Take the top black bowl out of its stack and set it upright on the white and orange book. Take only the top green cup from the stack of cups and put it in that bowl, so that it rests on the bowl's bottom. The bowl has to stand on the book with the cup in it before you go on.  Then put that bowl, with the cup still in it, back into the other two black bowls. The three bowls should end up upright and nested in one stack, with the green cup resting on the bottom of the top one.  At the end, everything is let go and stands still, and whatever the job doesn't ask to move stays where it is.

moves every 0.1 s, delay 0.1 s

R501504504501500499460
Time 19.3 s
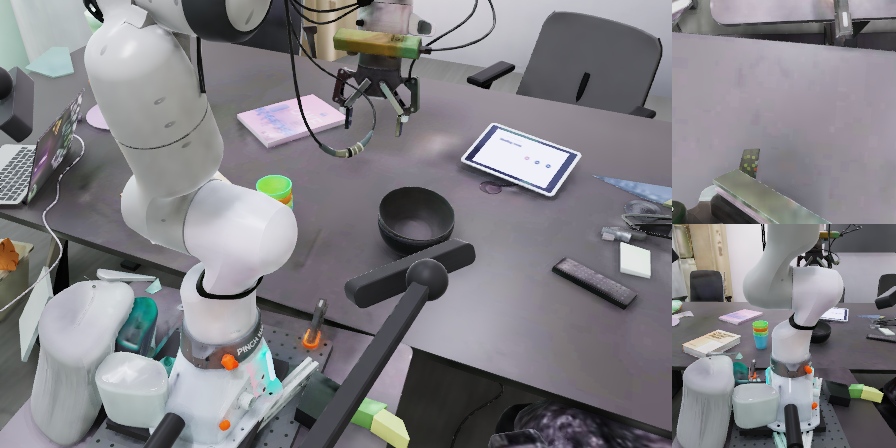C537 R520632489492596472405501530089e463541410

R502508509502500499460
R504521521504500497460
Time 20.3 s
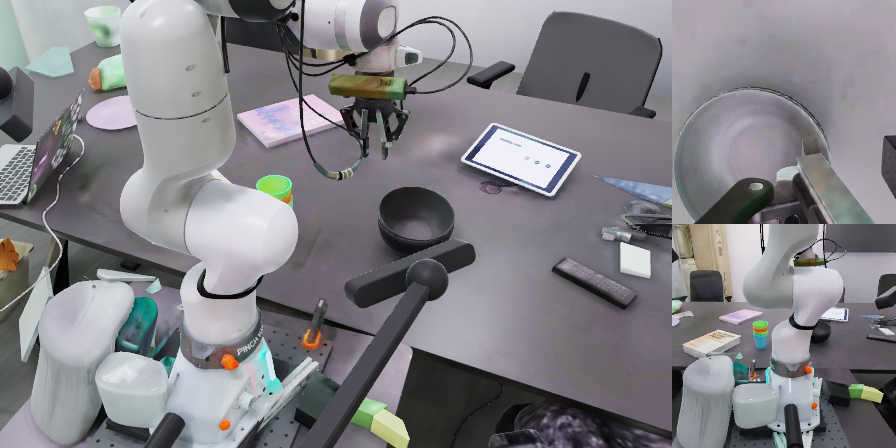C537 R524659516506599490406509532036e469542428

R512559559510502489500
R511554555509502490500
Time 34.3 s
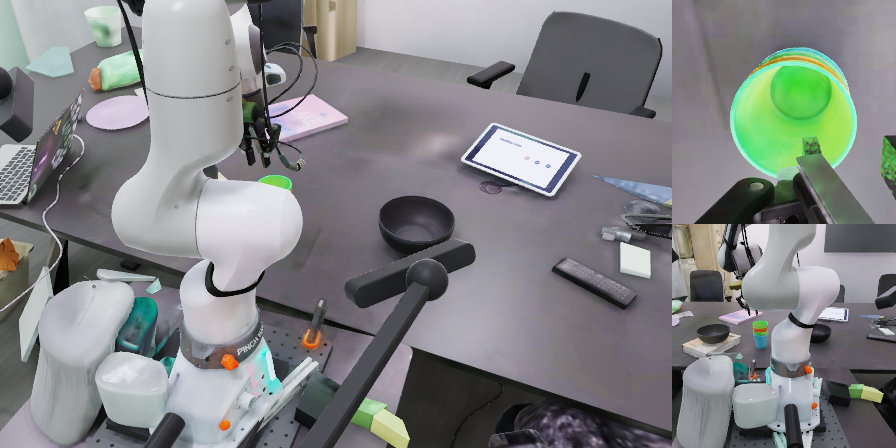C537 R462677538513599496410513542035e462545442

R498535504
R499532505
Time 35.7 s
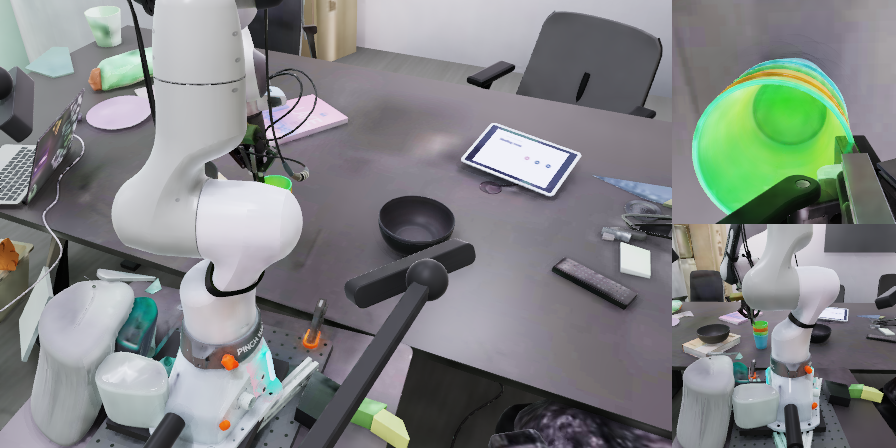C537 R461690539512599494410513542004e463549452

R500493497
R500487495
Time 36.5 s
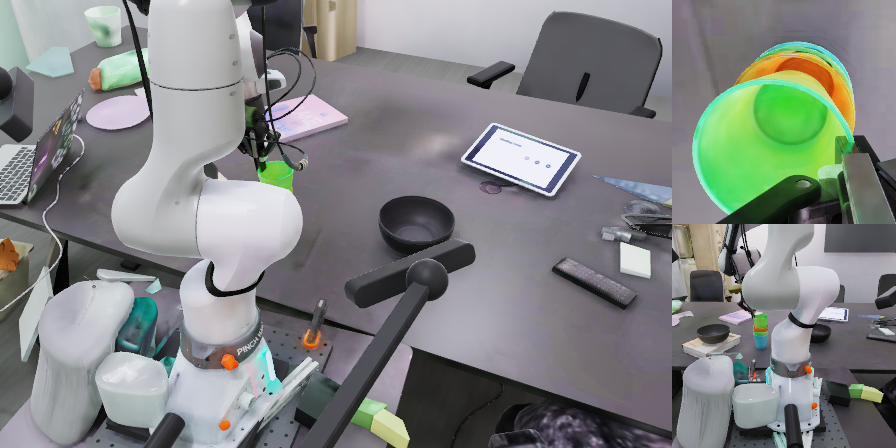C537 R463678540515599494411516543003e462547446

R468453502500498503496
R455472508499498503496
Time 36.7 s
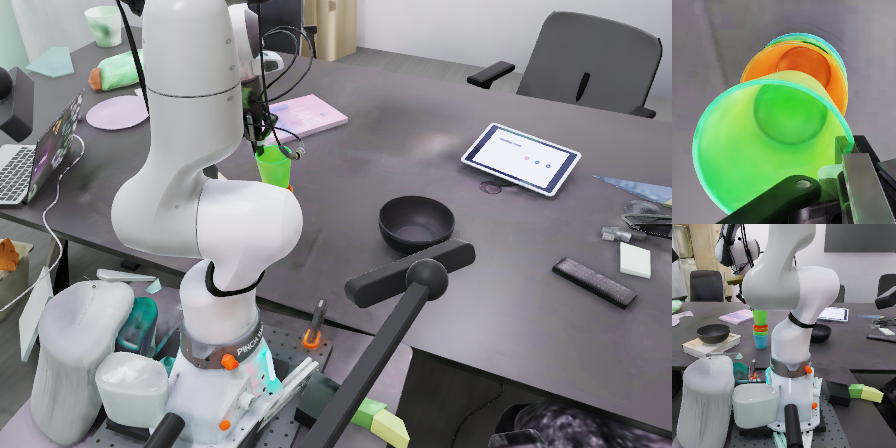C537 R461669541515599494412516544003e461545442

R438493516499498503496
R427507523498499503496
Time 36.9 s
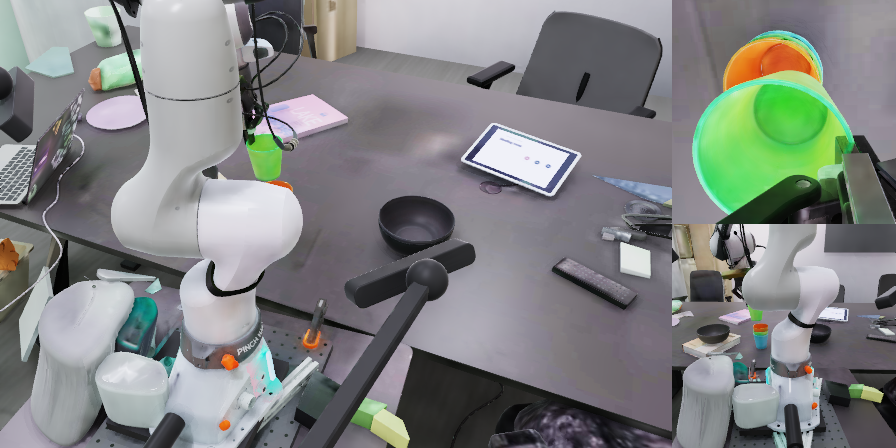C537 R455664543515599496411516543003e460544441

R420516530498500503496
R419520535497501503496
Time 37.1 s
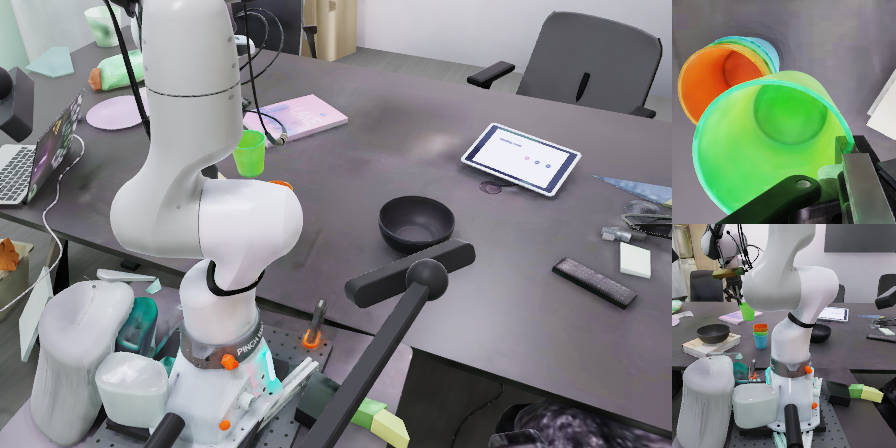C537 R445665546515599496410515542003e458546444

R421521538497501502496
R423521540
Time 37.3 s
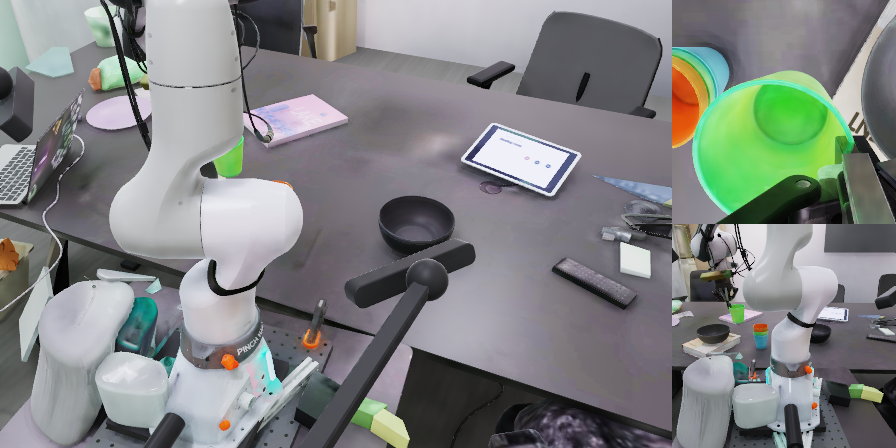C537 R432668550513599496410514542003e456549451

R428519539
R433517537
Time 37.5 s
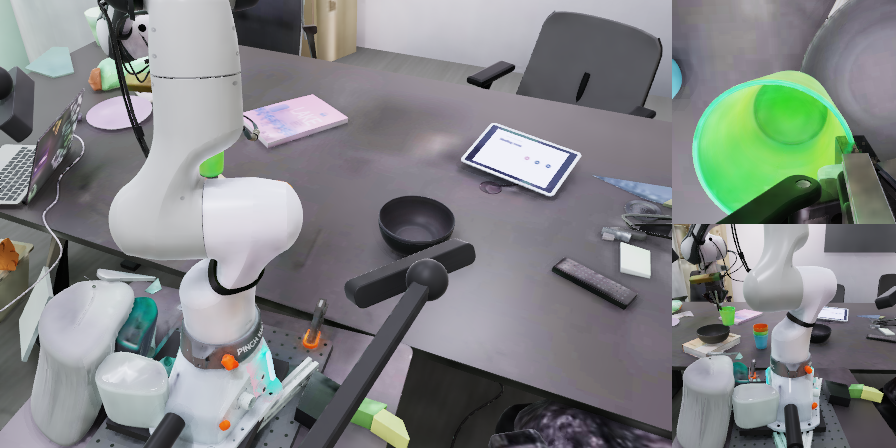C537 R421671555513599495410514542003e453553458

R449512529
R463507522
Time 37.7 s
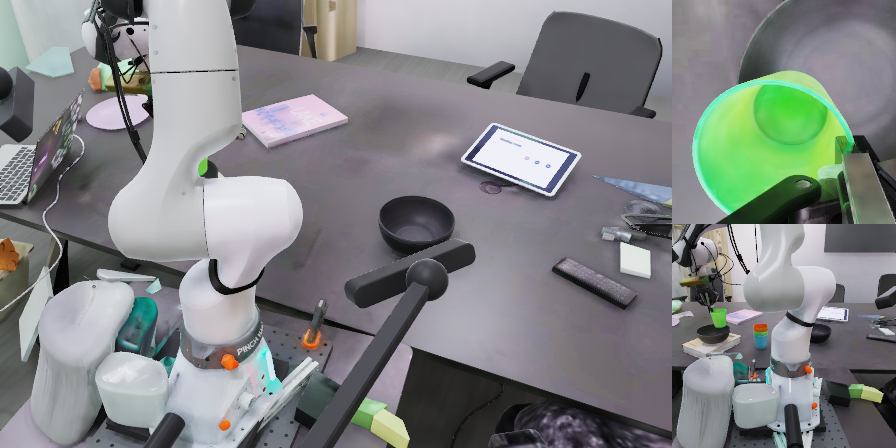C537 R411674560513599495410514542003e450558465

R480502514
R491498508
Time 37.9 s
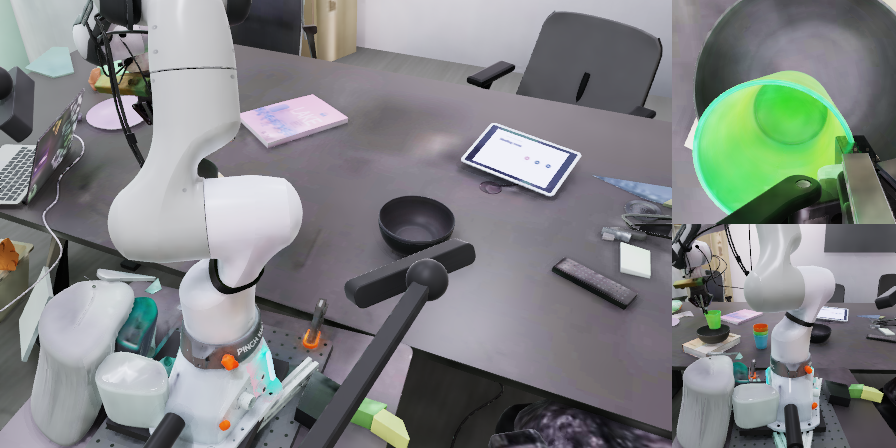C537 R405676563513599495411514542003e447562469

R497495503
R498494500
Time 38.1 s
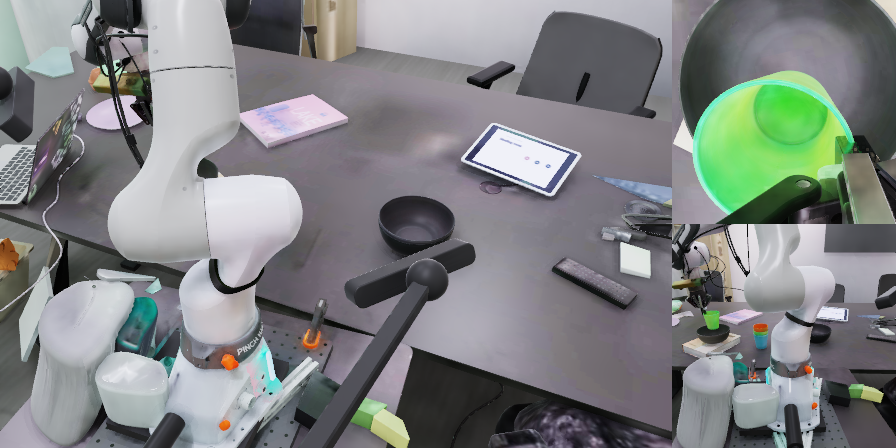C537 R404676565513599494411514543003e447563470

R498495498
R498497498
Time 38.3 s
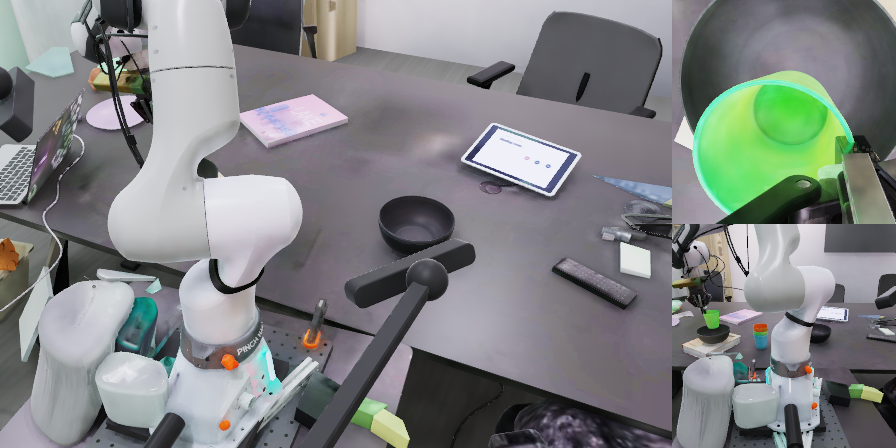C537 R404675565513599494411515543003e446564470

R499500497
R500501498
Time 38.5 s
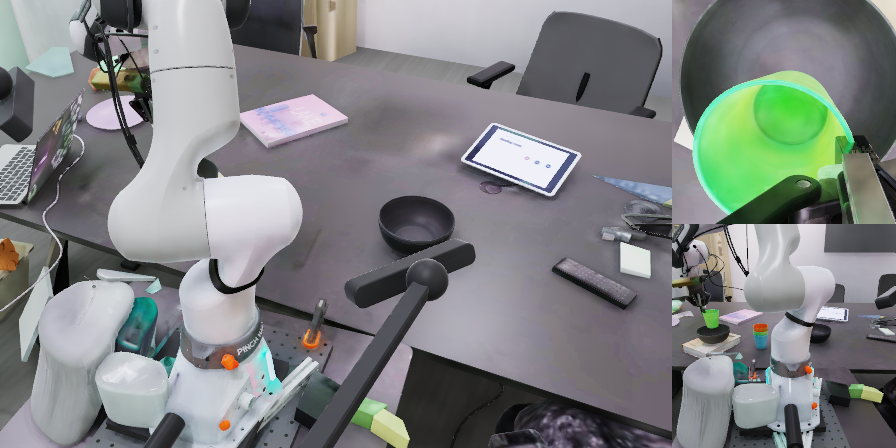C537 R403675565513599494411515543003e446564470

R501501498
R501501498
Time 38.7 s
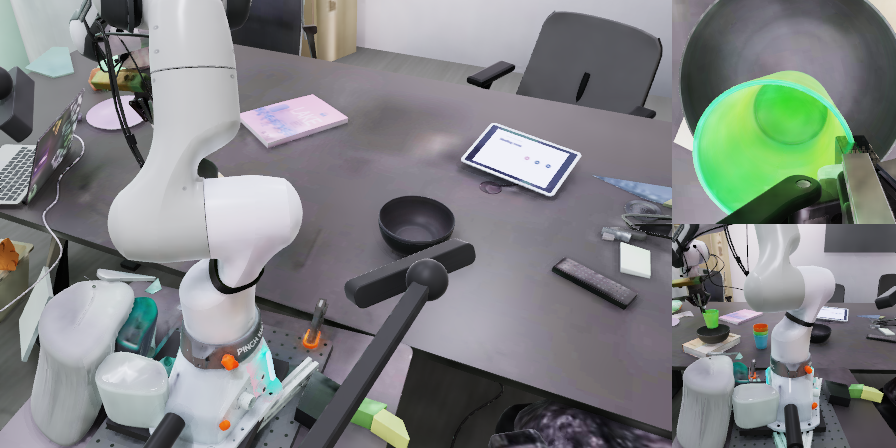C537 R403675565513599494411515543003e447564470

R500501498
R500501498
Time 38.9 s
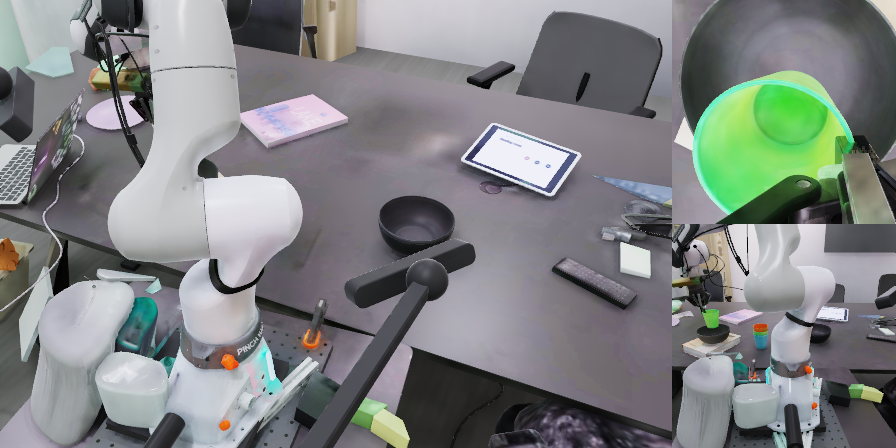C537 R404675565513599494411515543003e447564471

R500501498
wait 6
R500506500
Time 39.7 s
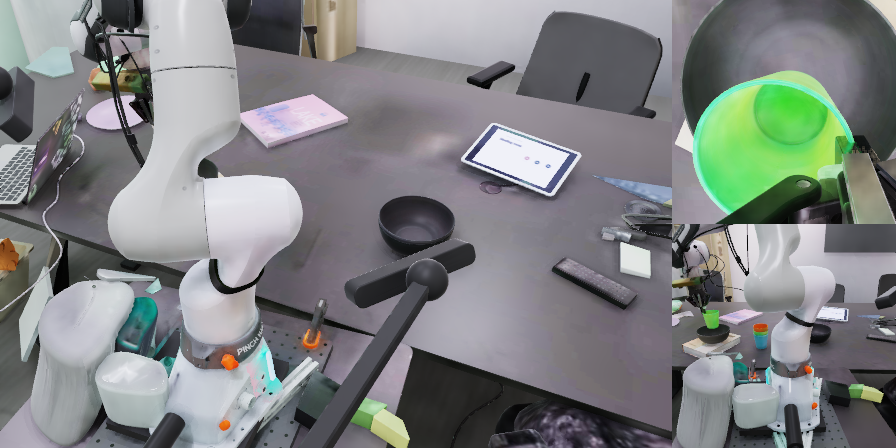C537 R404675564513599493411515542003e447564471

R500513499
R500529499
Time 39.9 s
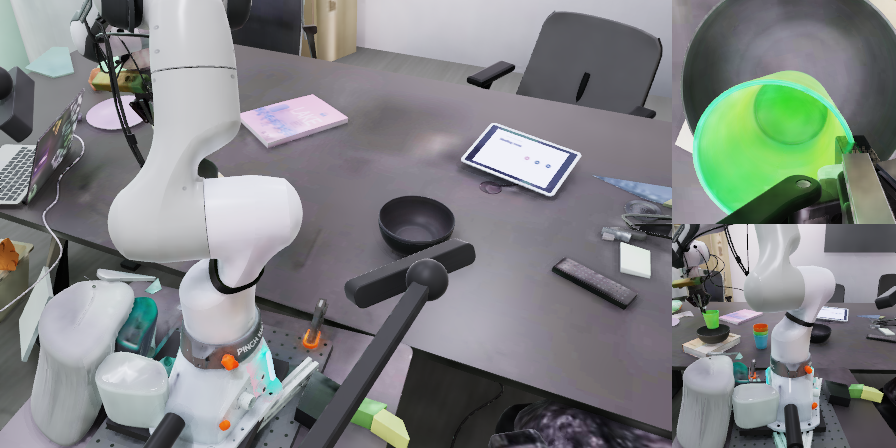C537 R404676564513599493411515542003e447564471

R500542501500500502497
R500546503
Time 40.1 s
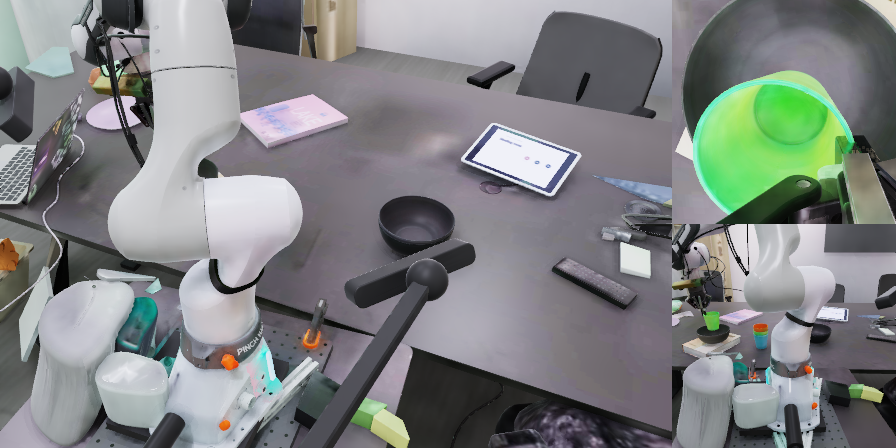C537 R404679563513599492410515542003e447564471

R501545504
R501535506
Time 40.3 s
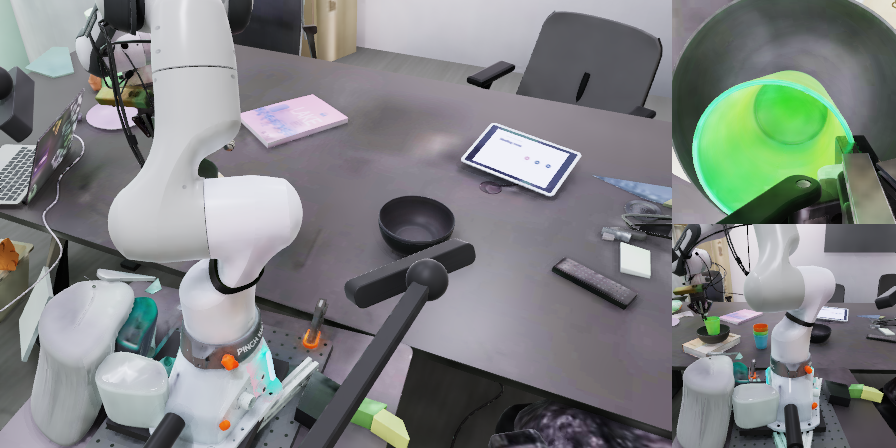C537 R404685562512599491410515542003e447566473

R500525507
R500514508
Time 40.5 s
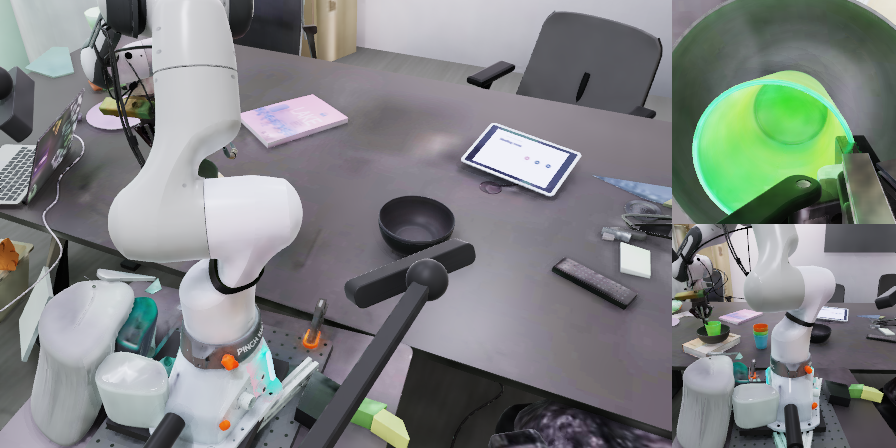C537 R404691562511599490410514542003e447568475

R500507508503500499497
R501503508503500499497
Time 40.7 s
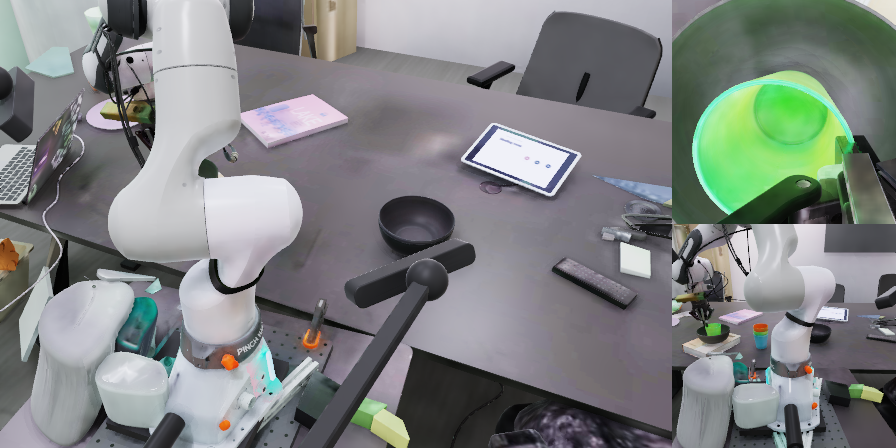C537 R404693562511599490410514542003e446569476

R501502508503500499497
R501502508503500499497
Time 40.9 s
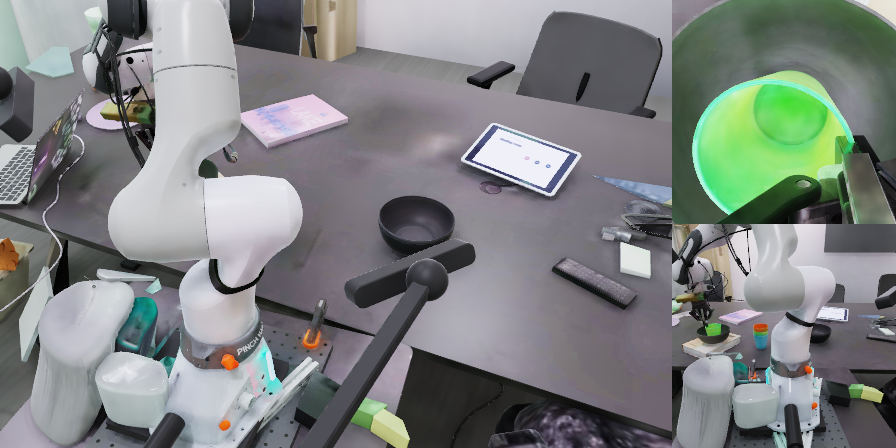C537 R404693562511599490410514542003e446569476

R501502508503500499497
R501502507503500499530
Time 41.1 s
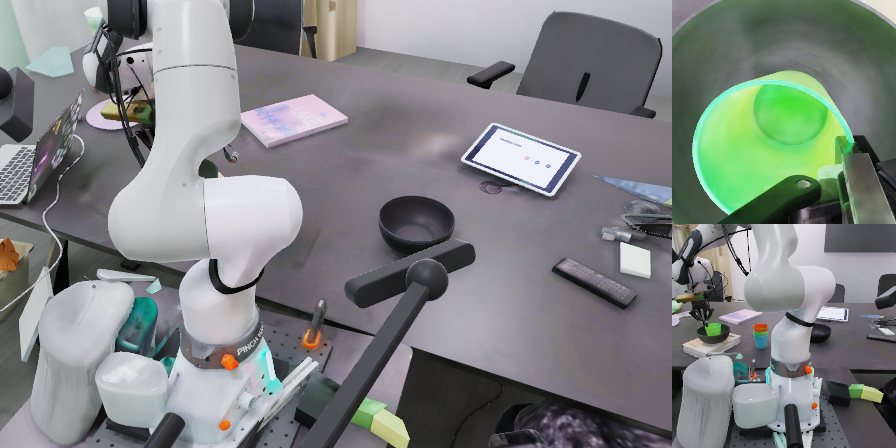C537 R404693562511599491410514542003e446569476

R500503504502500499530
R499497502501500499527
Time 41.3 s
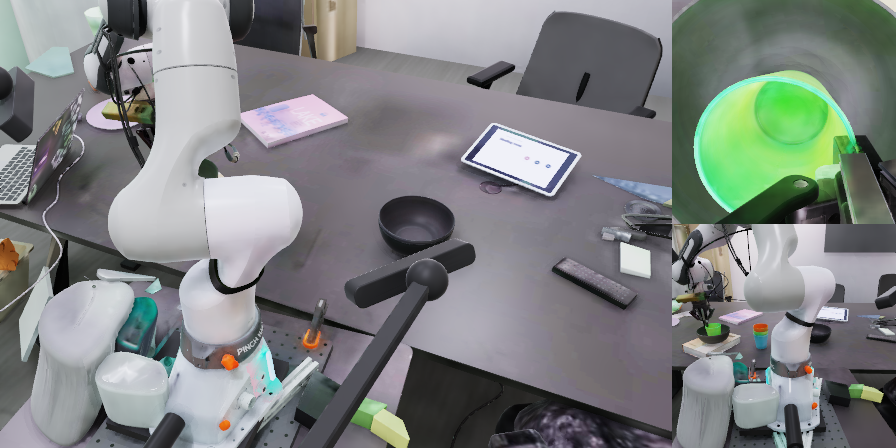C537 R404693563511599492410513542010e446569476

R499491500501500499518
R498478501500501500510
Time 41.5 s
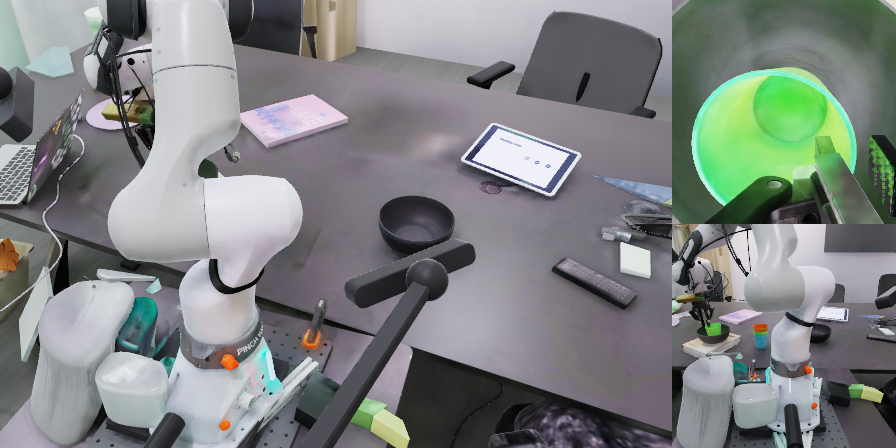C537 R404693564511599493410513541027e446569476

R498466502
R490465504499501497500
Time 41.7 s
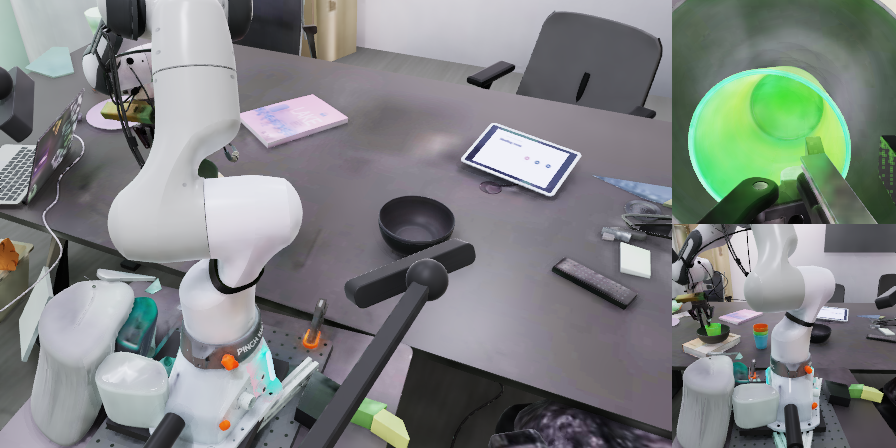C537 R403692564511599494410513541033e446569476

R483468504497501494500
R470481506495501490500
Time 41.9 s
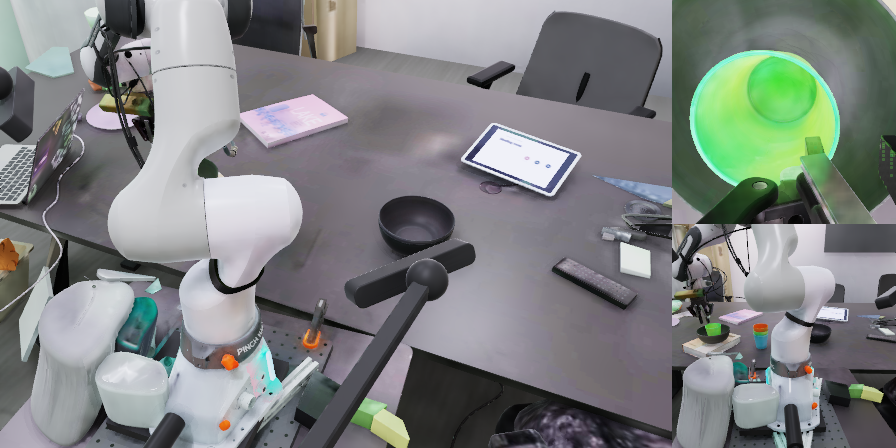C537 R403687566512599494410513541033e445568475

R462494511494502488500
R466504514494502489500
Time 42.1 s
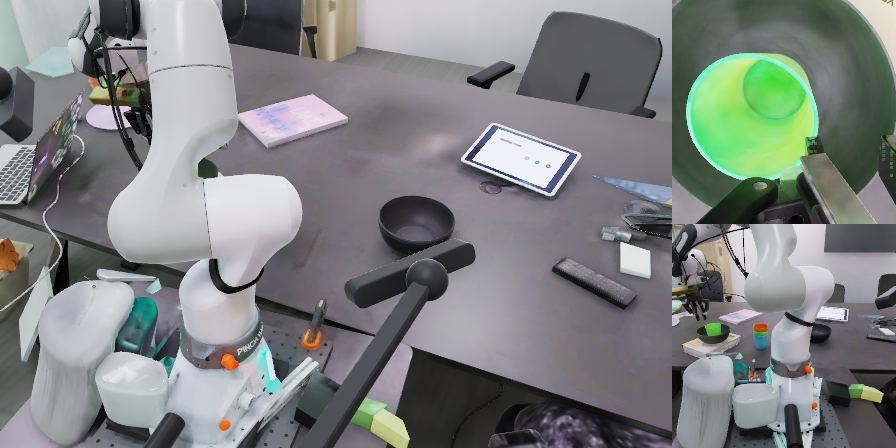C537 R398683566516598493410517540033e442570475

R473510515495502491500
R487510513496503494500
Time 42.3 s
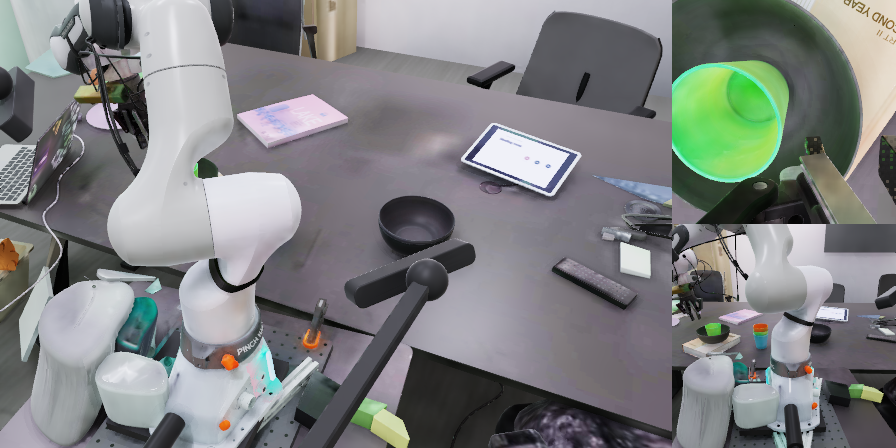C537 R392683567521597491411523539033e438575477

R497505510497503496500
R502500507497503498500
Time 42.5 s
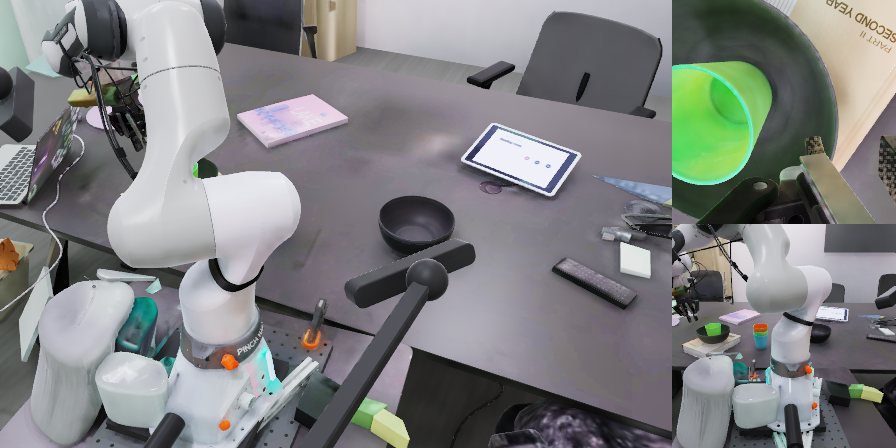C537 R390686569524597491412525539033e435579480

R503496503498503498500
R502495500498502499500
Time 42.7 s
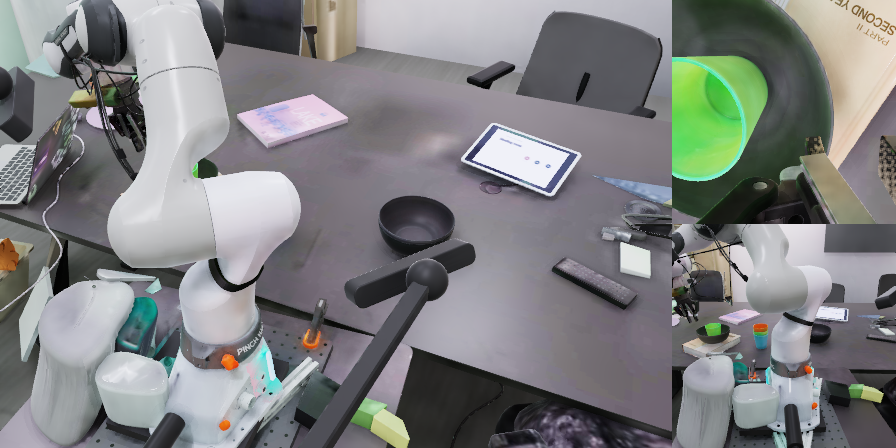C537 R390686570524597490412526540033e434581481

R502496498498502499500
R501497498
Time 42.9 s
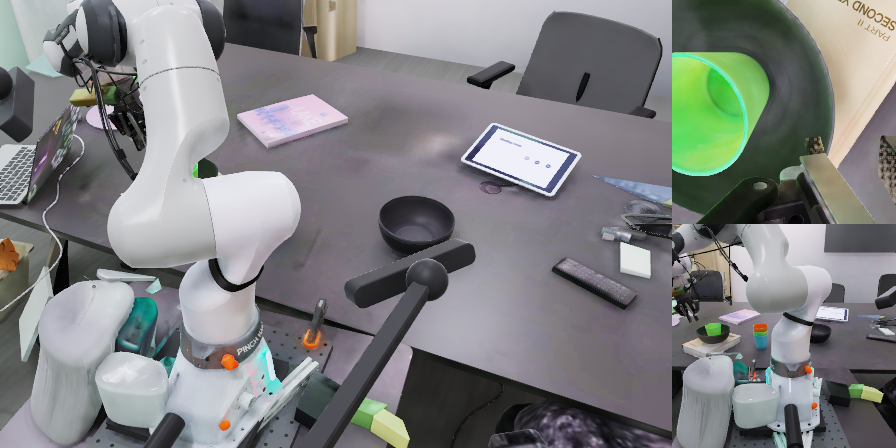C537 R390686570524596490412526540033e434581481

hold
R499501498
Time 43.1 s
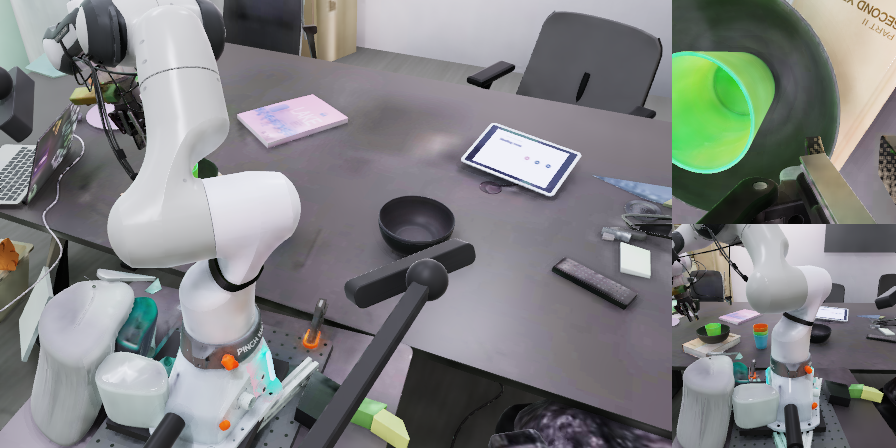C537 R391685570525596489413527541033e434582481

R498502498
R498501498
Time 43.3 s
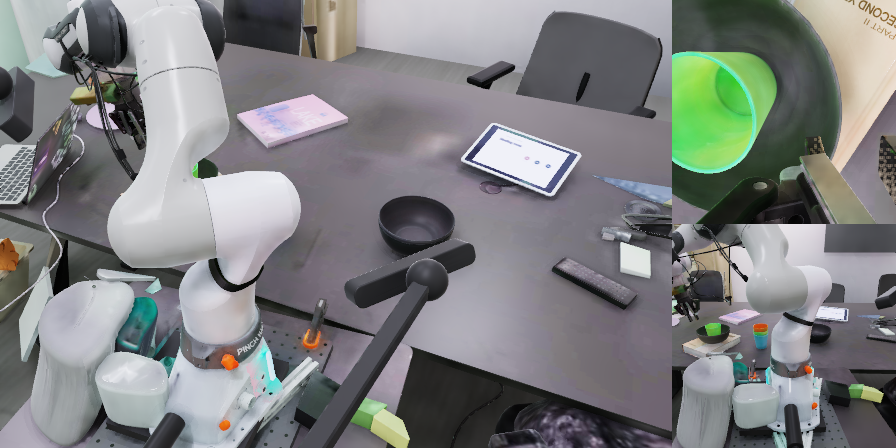C537 R391685570525596489413528541033e434582481

R498500499
hold
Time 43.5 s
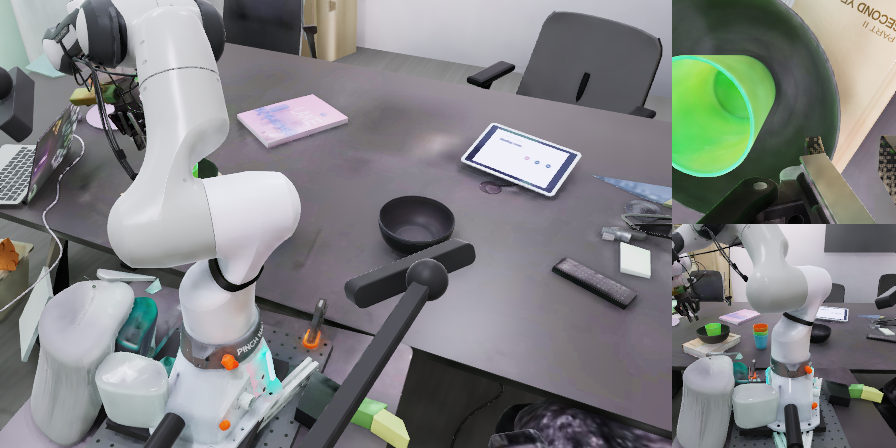C537 R390685570525596488413528541033e434582481

hold
hold
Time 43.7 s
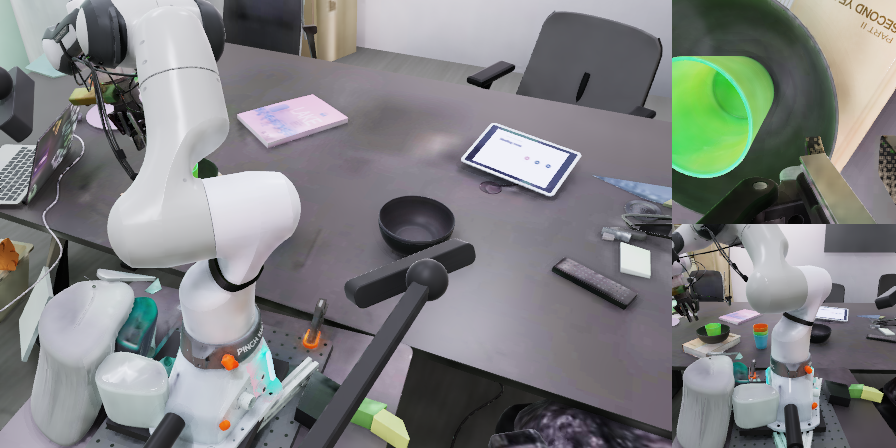C537 R390685570525596488413528541033e434582481

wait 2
R502505499
R503510498
R505523496
R507535495
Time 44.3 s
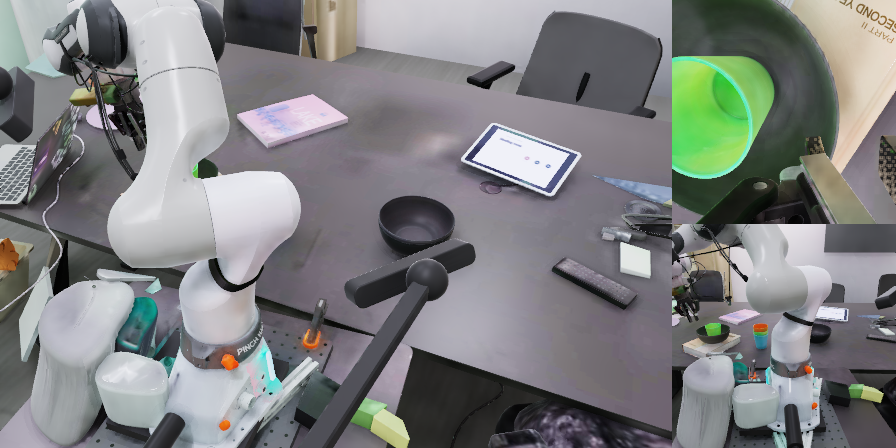C537 R391686570525596488413528541033e434583482

R508536496
R507534497
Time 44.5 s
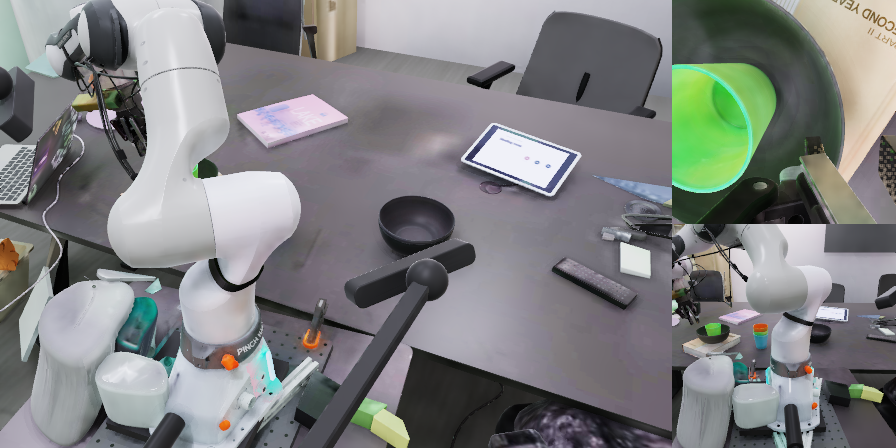C537 R391690569525596486413529541033e434584482

R507526499
R506519500
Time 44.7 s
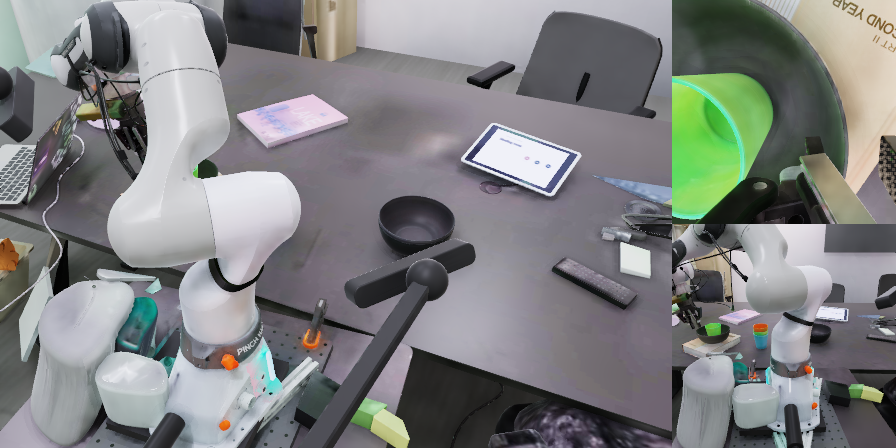C537 R392696568525596485413529541033e434585483

R505511502503499500500
R505506502503499500500
